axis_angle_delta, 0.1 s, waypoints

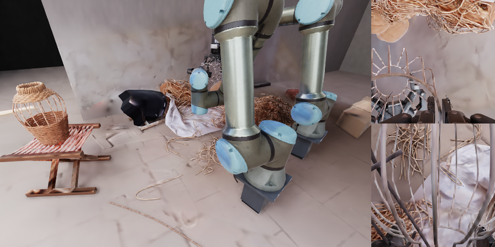R 573 -94 399, -8 14 -99, 89 46 0, 84. L 533 87 439, 70 -70 -11, 71 69 15, 11. Camera -160 794 670, 65 -57 -50, -66 -75 0

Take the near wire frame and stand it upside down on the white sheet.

right position: -0.3 0.6 -2.0; rotation: 0.88 0.47 0.00 13.8; gripper: 4.5
left position: 0.3 -0.7 2.1; rotation: 0.89 0.46 0.00 13.8; gripper: 0.0
